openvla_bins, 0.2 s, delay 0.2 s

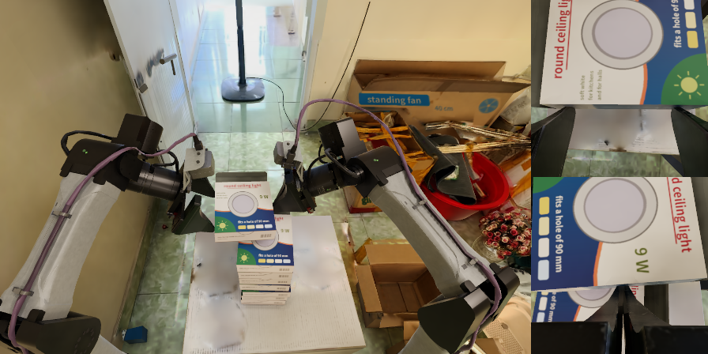R 21 66 617, -91 32 26, -4 -70 71, 0. L -116 67 595, 83 30 46, 11 74 -67, 87. Camera 835, 2 -66 -75

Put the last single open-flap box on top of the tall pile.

137 134 125 131 133 130 0 139 133 128 127 131 134 255
